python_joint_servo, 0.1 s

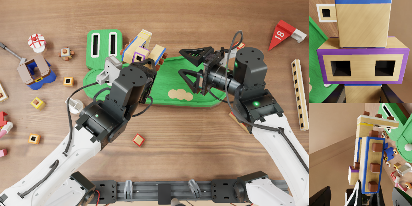R joints 15 72 48 0 -39 96, 335 -51 261, 53 79 -30, -46 -3 -89, 63. L joints -39 71 54 -14 -14 -94, 331 40 247, 80 -34 -50, 43 -24 87, 32. Camera 32 22 907, 28 1 -96, -1 -100 -1
right.servo_j([0.262, 1.254, 0.844, 0.001, -0.675, 1.680])
right.gripper.move(0.063)
left.servo_j([-0.680, 1.232, 0.941, -0.242, -0.236, -1.641])
left.gripper.move(0.032)

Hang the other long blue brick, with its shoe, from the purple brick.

right.servo_j([0.292, 1.307, 0.823, 0.070, -0.600, 1.751])
right.gripper.move(0.064)
left.servo_j([-0.616, 1.187, 0.893, -0.182, -0.096, -1.813])
left.gripper.move(0.018)
